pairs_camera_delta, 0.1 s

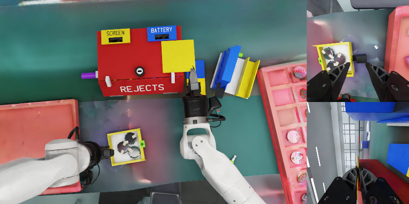R 120 -105 767, -6 -99 10, 5 10 99, 3. L -180 164 808, 13 10 99, -99 9 12, 43. Camera 868, -5 -9 -99

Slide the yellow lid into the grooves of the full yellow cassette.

R: grip=-3 | L: position x=-4 y=+6 z=+2 rotation rx=+0.0 ry=-2.8 rz=-2.7 grip=+1
